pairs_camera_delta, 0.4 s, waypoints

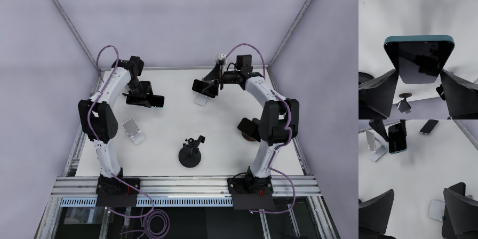R 128 -176 839, -96 -4 28, 20 -79 58, 89. L -158 -105 884, 8 40 91, 9 -92 39, 70. Camera 847, -2 -50 -87

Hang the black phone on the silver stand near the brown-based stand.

R: position x=-63 y=+19 z=+7 rotation rx=+11.6 ry=-3.6 rz=-5.1 grip=+1 | L: position x=+7 y=-15 z=-14 rotation rx=+6.4 ry=-1.9 rz=-3.1 grip=-41
